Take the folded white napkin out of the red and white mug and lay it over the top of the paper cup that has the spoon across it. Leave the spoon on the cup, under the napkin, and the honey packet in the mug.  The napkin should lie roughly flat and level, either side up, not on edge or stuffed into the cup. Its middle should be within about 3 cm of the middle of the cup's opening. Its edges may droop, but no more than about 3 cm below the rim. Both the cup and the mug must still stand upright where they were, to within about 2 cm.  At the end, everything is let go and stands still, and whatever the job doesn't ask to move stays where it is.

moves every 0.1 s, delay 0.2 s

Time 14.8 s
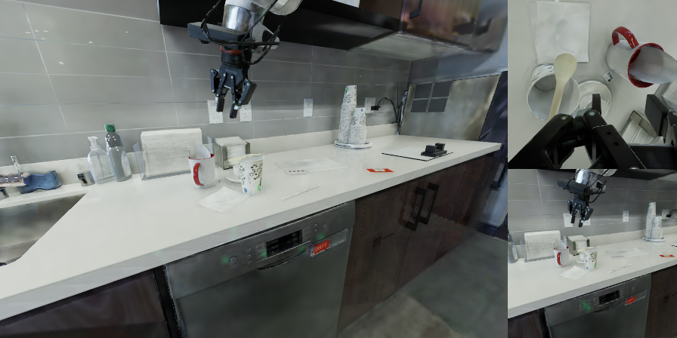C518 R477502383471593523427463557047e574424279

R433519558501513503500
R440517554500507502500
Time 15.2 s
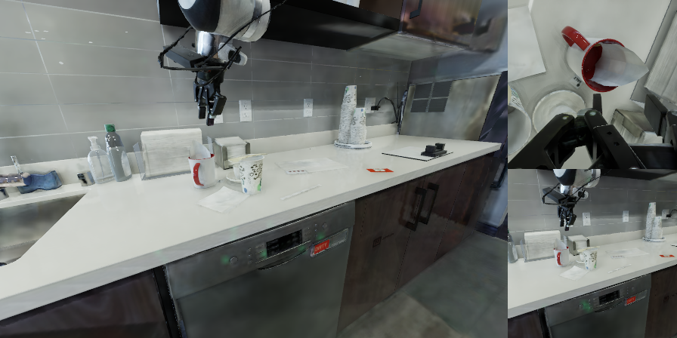C518 R459507397471591529438459567046e562436293

R470507530
R482503521
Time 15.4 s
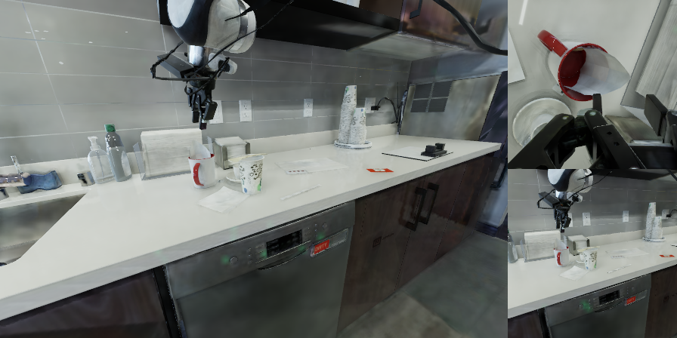C518 R452510402471591529438459567046e557443298

R490499513
R496498508
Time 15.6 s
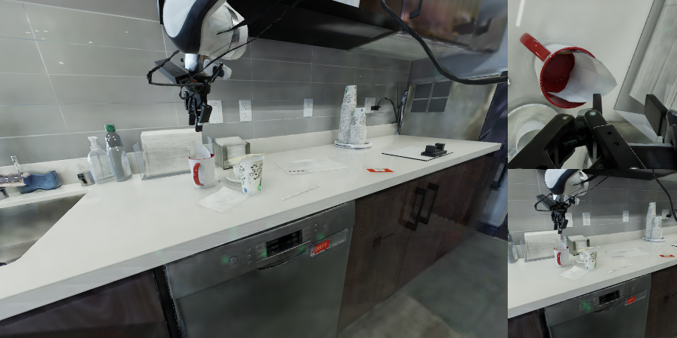C518 R449511405470591529439458567046e554448301

R499497505
R500498503500502498500
